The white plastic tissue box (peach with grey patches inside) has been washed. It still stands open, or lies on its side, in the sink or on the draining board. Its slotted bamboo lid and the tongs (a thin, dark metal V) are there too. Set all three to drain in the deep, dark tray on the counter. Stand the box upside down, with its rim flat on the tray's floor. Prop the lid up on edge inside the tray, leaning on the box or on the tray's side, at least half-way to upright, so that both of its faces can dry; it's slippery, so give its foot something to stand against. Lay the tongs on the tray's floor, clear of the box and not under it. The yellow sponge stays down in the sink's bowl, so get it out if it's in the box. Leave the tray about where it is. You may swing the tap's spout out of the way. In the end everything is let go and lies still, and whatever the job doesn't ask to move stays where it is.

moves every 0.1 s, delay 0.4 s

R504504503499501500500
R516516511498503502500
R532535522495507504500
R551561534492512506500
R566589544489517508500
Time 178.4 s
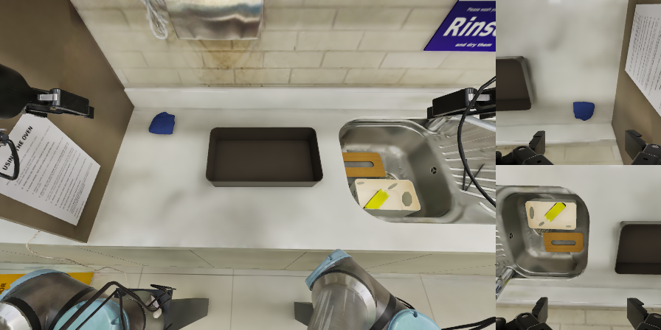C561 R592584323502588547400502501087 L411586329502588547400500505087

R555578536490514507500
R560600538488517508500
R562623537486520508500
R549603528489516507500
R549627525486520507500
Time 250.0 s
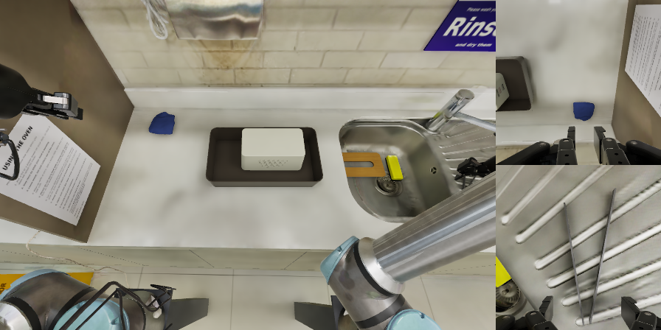C561 R692692335500600500580500440077 L411586329502588547400500505024

R501500500500500500460
R501500500500500500460
R501500500500500500463
R500500500500500500463
R500500500500500500470
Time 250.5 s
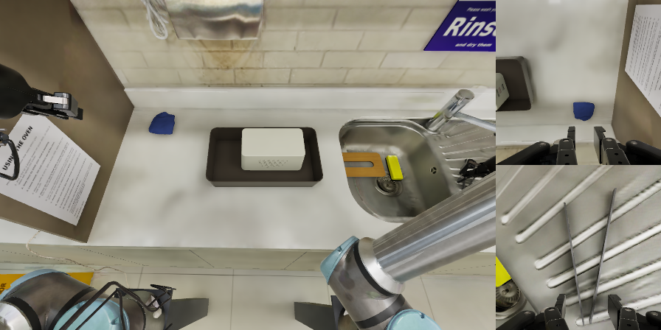C561 R692693335500600500580500440037 L411586329502588547400500505024

R500500500500500500479
R500500500500500500479
R500500500500500500479
R500497500
R500495500
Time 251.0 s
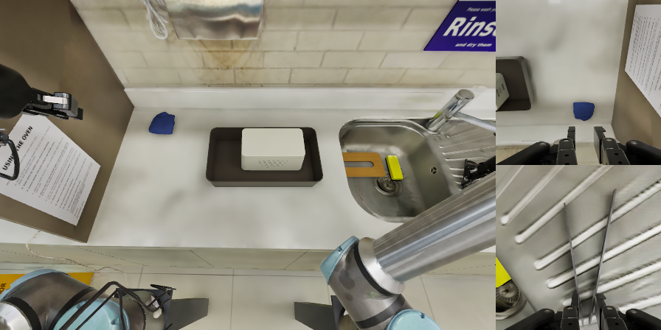C561 R692692335500600500580500440021 L411586329502588547400500505024

R500489500
R500483500
R501483500
R501484500
R501485500
R500489501
R500492501
R500494501
R500496501
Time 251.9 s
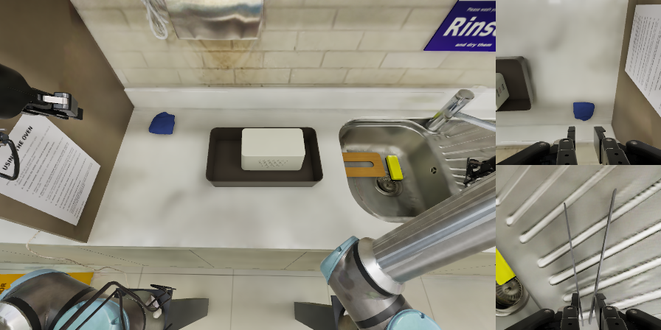C561 R692689335500600500580500440021 L411586329502588547400500505024

R500497501
R500497501
R500498501
hold
hold
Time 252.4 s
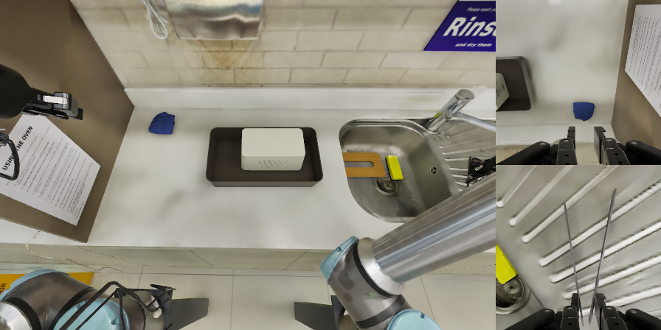C561 R692687335500600500580500440021 L411586329502588547400500505024

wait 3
R496500503
R484496514500498500490
R465491530500495500490
R440484548500492500490
R412478564499489500490
R383472576499485500490
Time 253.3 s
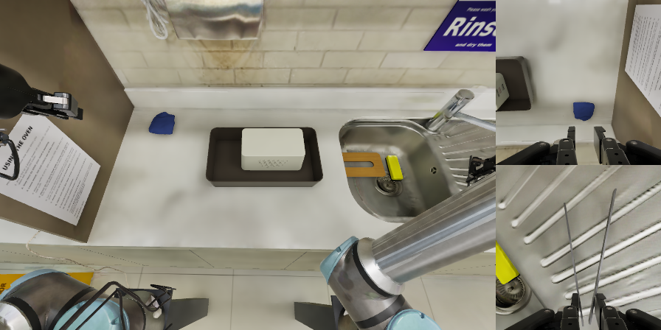C561 R691687336500600500580500440021 L411586329502588547400500505024

R402477561499488500490
R381473563500486501490
R410480544500489501490
R383475548500486501490
R354470548500483500490
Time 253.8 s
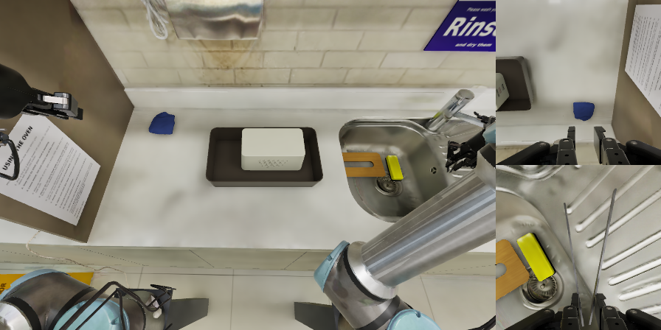C561 R669680353500600500586500449021 L411586329502588547400500505024

R377475537500486500490
R350471533500484500490
R388479520500488500490
R361474514500485500490
R394480507500488500490
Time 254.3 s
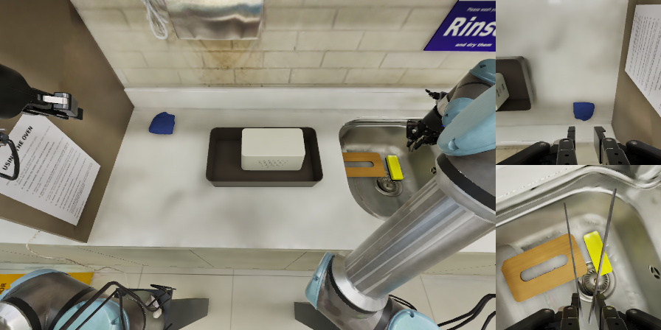C561 R634673369500600500592500462021 L411586329502588547400500505024

R366475500499485500490
R397481497499489500490
R370476487499486500490
R401482487500489500490
R378478475500486500490
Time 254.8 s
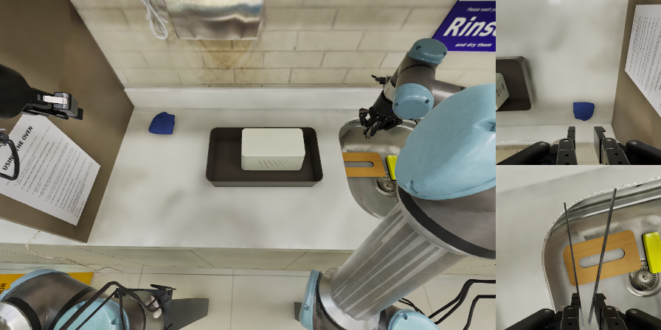C561 R596665375500600500597500475021 L411586329502588547400500505024

R363475462500484500490
R388479466500486500490
R380477455500485500490
R383478447500485500490
R409483455499488500490
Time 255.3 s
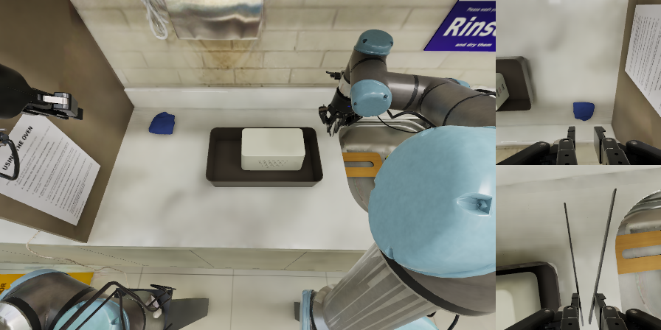C561 R561658371500600500599500489021 L411586329502588547400500505024

R411483450499488500490
R421485450499489500490
R430486452500490500490
R445489460500492500490
R464493472500495500490
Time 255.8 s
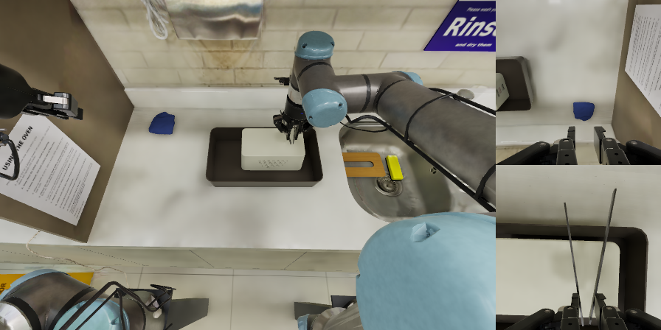C561 R525651357500600500600500505021 L411586329502588547400500505024

R479496483500497500490
R489499490
R495500495
R498501497
R499501498
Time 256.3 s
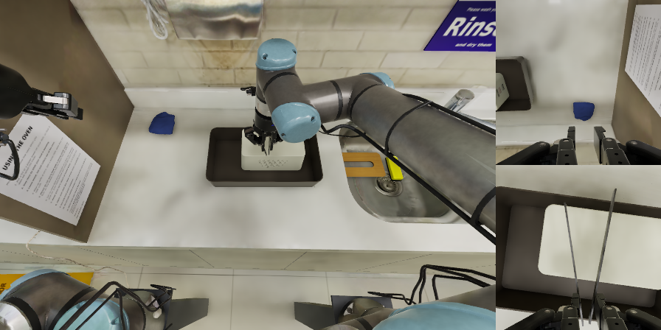C561 R510648347500600500599500512021 L411586329502588547400500505024

hold
R483509500
R445527498
R406546493
R396552490
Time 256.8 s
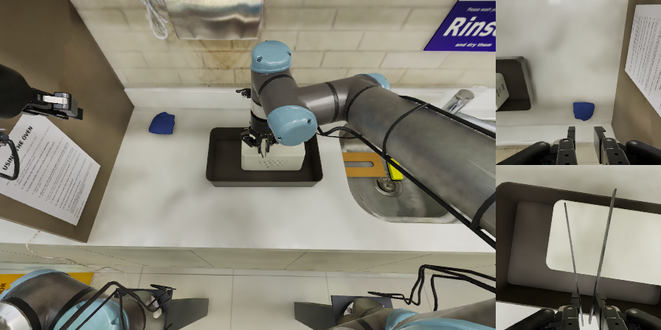C561 R508648346500600500599500513021 L411586329502588547400500505024

R416542490
R443529492
R469516496
R485508499
R493504501
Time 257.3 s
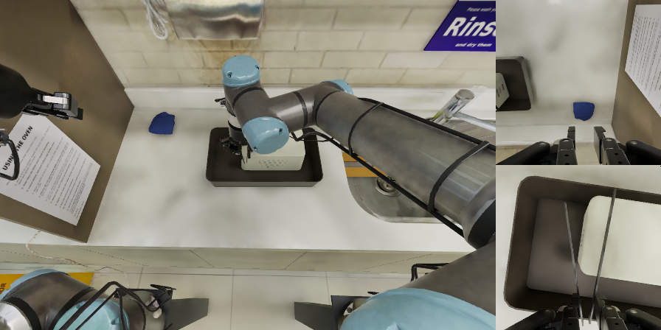C561 R488658344500600500599500513021 L411586329502588547400500505024

R497502501
R499501502
hold
hold
hold
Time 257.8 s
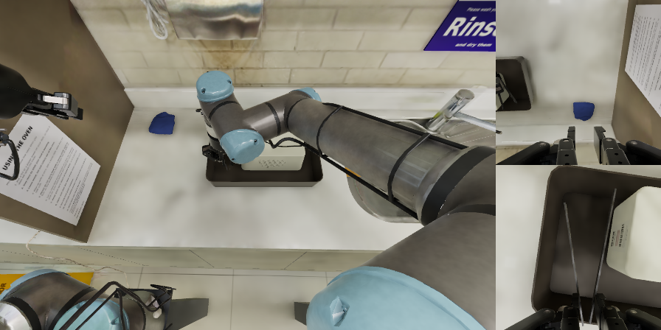C561 R480662343500600500599500513021 L411586329502588547400500505024

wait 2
R501503500
R500505500
R499511500500502500490
R499517501
R498519501499503500490
R498522501
R499523500
R499525500500502500490
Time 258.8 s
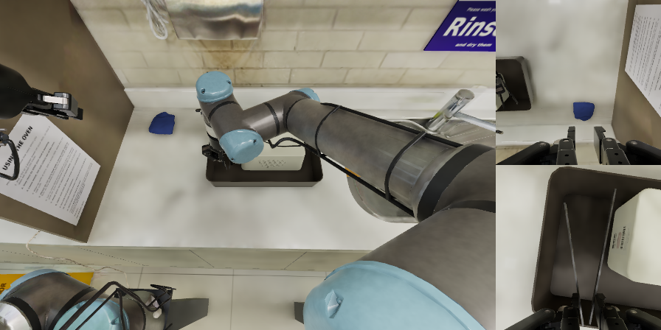C561 R480664344500600500599500512021 L411586329502588547400500505024

R499525499
R499525499
R499524499
R500520499
R500519498
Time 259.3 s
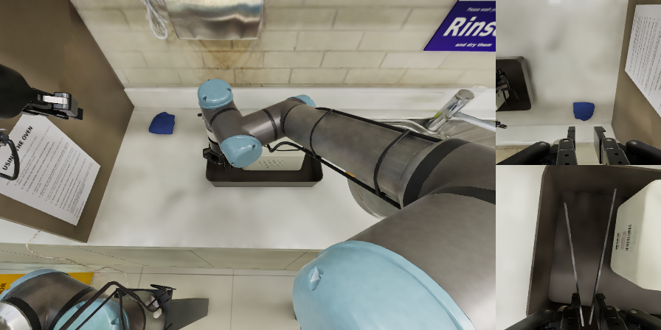C561 R480670344500600500599500510021 L411586329502588547400500505024

R500517498
R500516498
R499516498
R499515498
R499513498
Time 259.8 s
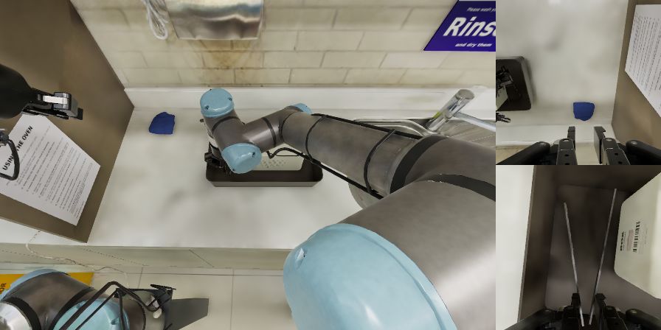C561 R480676344500600500600500510021 L411586329502588547400500505024

R499512498
R499510498
R500510498
R500509498
R500509498
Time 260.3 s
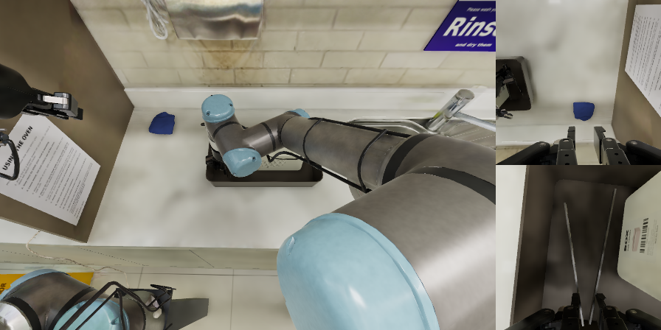C561 R480680345500600500600500509021 L411586329502588547400500505024

R500508498
R500507498
R500507499
R499506499
R499506499
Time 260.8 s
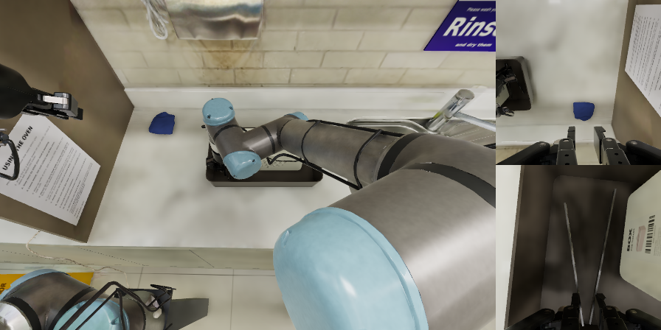C561 R480682344500600500600500509021 L411586329502588547400500505024

R500506498
R500505498
R500505498
R500505498
R500505498
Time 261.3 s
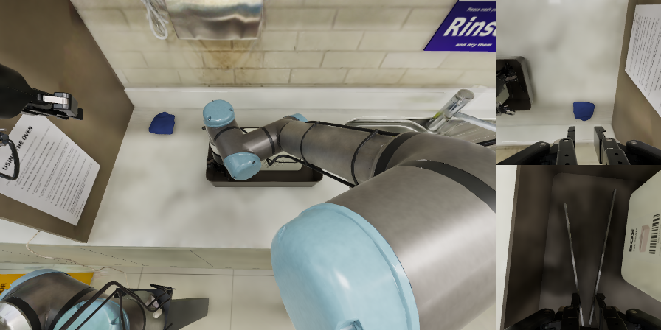C561 R480684345500600500600500509021 L411586329502588547400500505024

R500505498
R500505498
R499505498
R499504499
R499504499
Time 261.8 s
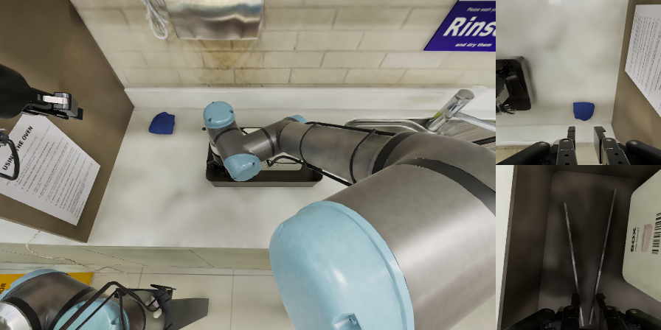C561 R480685344500600500600500509021 L411586329502588547400500505024

R500503499
R500502499
R500501498
R500501498
R500501498
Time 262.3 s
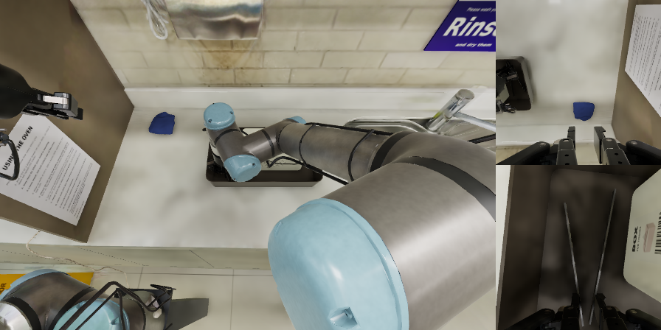C561 R480686344500600500600500509021 L411586329502588547400500505024

hold
hold
R499500500500500500514
R499500500500500500505
R499499500500500500505
R500499500500500500505
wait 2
R500497501
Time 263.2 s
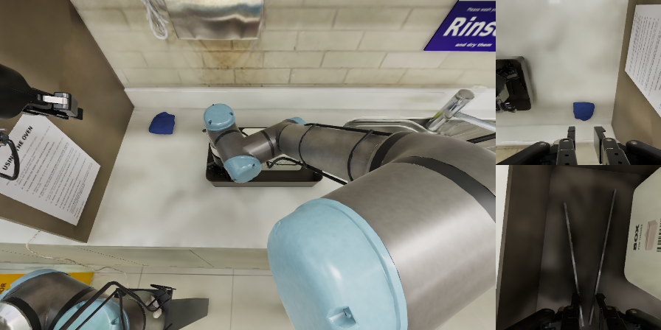C561 R480686344500600500600500510021 L411586329502588547400500505024

R500496501
R500490501
R500485501
R500481501
R500478501
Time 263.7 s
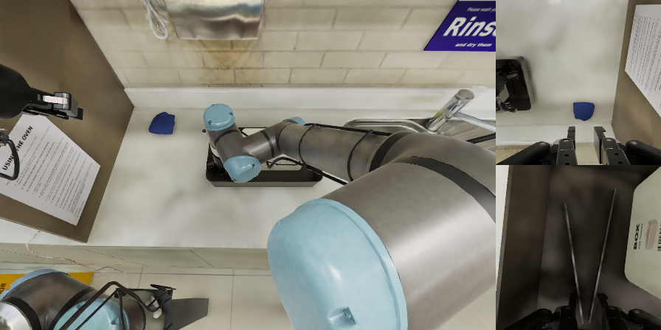C561 R480686344500600500600500510025 L411586329502588547400500505024

R500476501
R500475501
R500475501
R500475500
R500475500
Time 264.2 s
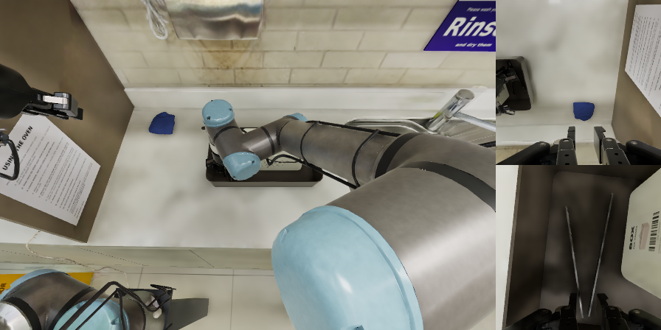C561 R479681344500600500600500510025 L411586329502588547400500505024

R500474500
R500474500
R500474501
R500474501
R500474501
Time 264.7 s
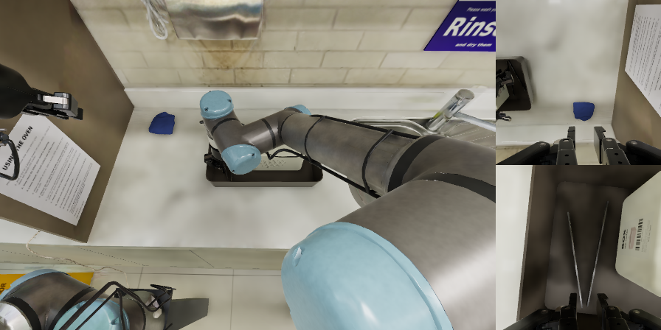C561 R479674344500600500600500510025 L411586329502588547400500505024

R500475500
R500476500
R500479500
R500483500
R500488500
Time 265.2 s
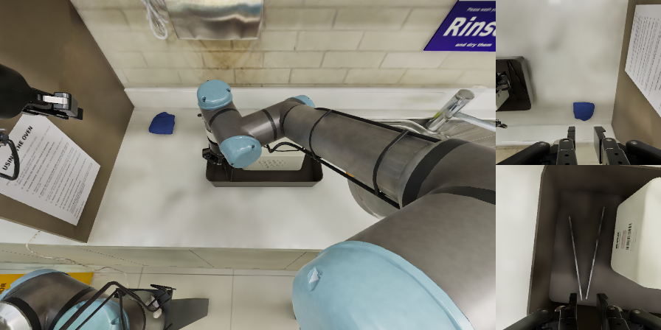C561 R479667344500600500600500510025 L411586329502588547400500505024

R500492500
R500495500
R500497501
hold
hold
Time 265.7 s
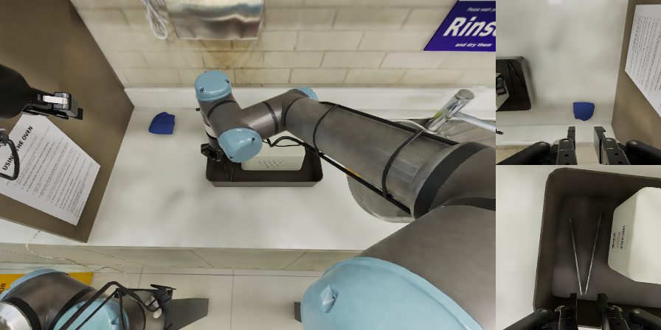C561 R479662344500600500600500510025 L411586329502588547400500505024

hold
hold
hold
R508498503500503500500
R530491510500509500500
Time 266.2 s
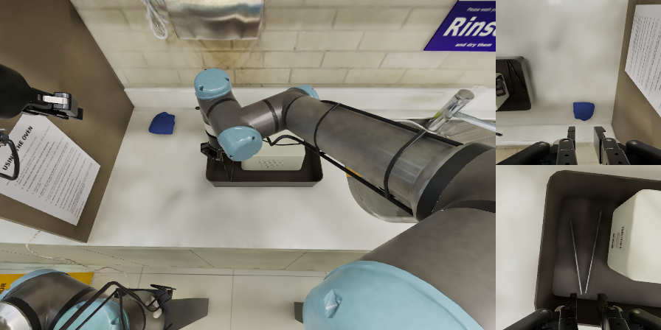C561 R480661344500600500600500509025 L411586329502588547400500505024

R562481518500519500500
R599471523499531500500
R633461522499541500500
R612468516499535500500
R628465508500541500500
R639464497500545500500
R612472494500537500500
R621471483500541500500
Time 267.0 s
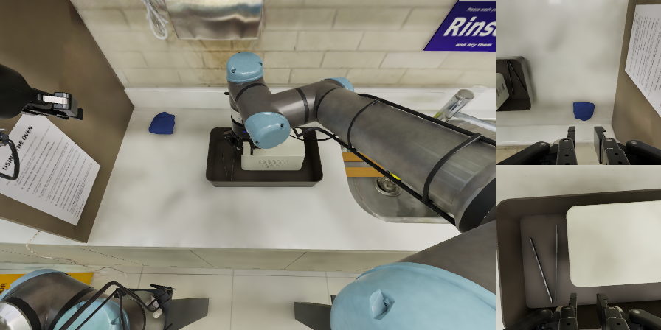C561 R505653351500600500598500482025 L411586329502588547400500505024

R619472473500543500500
R618474466500544500500
R606477463499541500500
R581484467499533500500
R553490476499522500500
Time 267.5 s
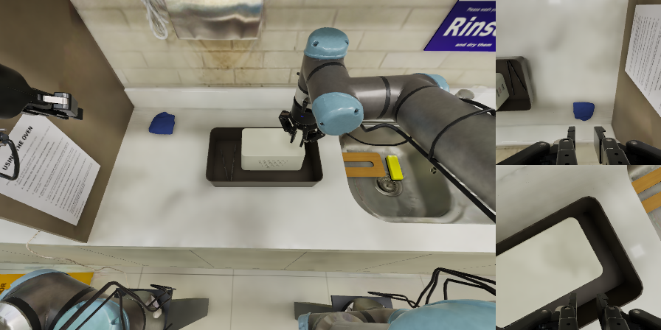C561 R541643350500600500583500444025 L411586329502588547400500505024

R530495484500513500500
R515498491500507500500
R507500495500503500500
R503501497
R501501498
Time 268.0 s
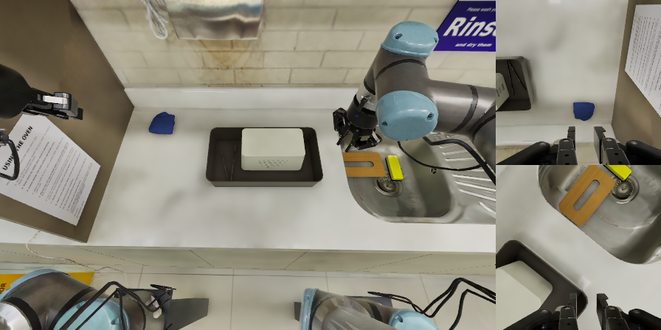C561 R568637340500600500558500418025 L411586329502588547400500505024

R500502499
hold
R502505504500501500500
R510517516500504500500
R523536532500509500500
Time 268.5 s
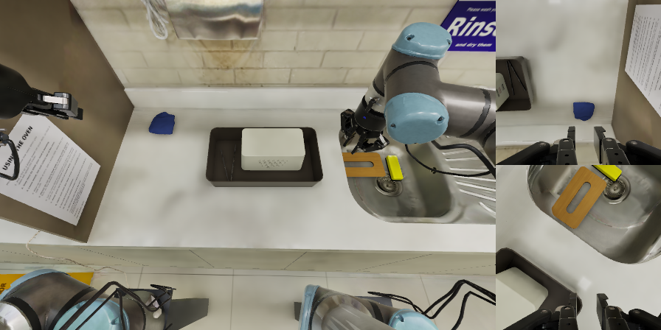C561 R569637340500600500556500417025 L411586329502588547400500505024

R537559549500515500500
R552584563500521500500
R564608569500526500500
R553590555500521500500
R558605551500523500500
R561617544500524500500
R549595533500519500500
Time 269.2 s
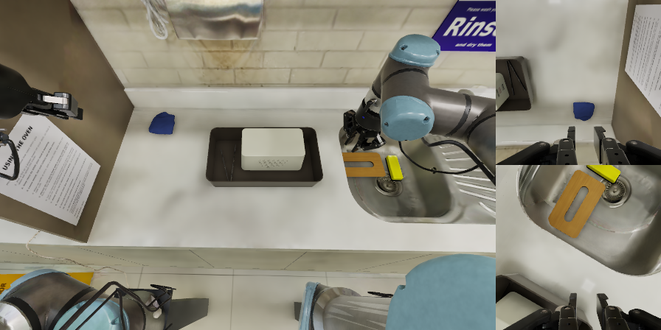C561 R579653352500600500544500410025 L411586329502588547400500505024

R552607527500521500500
R551612519500522500500
R549616513500522500500
R544608506500521500500
R533586502500516500500
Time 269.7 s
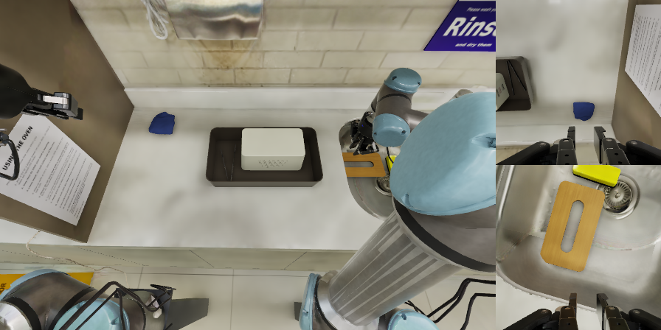C561 R596684365500600500522500402025 L411586329502588547400500505024

R522558500500511500500
R513534500500506500500
R506518500500503500500
R503509501
R501504501
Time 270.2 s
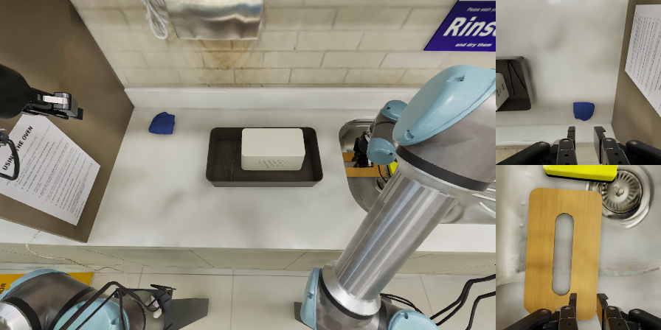C561 R609714368500600500501500400025 L411586329502588547400500505024

R501502502
R501501502
hold
hold
hold
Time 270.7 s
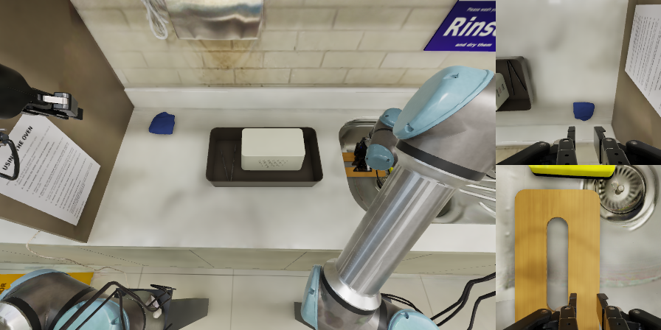C561 R610719368500600499499499400025 L411586329502588547400500505024

hold
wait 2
R499503499500500500540
R499506499500500500540
R500510499500500500540
R500513499500500500540
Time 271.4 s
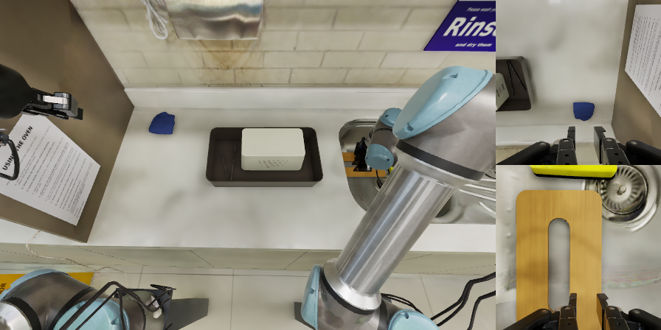C561 R610719368500600500499500400025 L411586329502588547400500505024

R500514499500500500540
R500514500500500500527
R500513500500500500514
R500510500500500500514
R500509501500500500506
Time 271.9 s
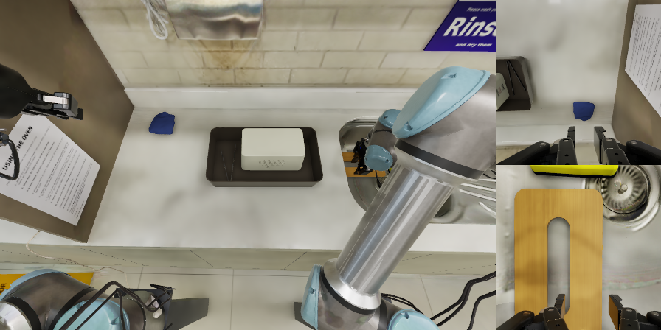C561 R610722368500600500499500400066 L411586329502588547400500505024

R500508500
R500508500
R500508500
R500508500
R501507501
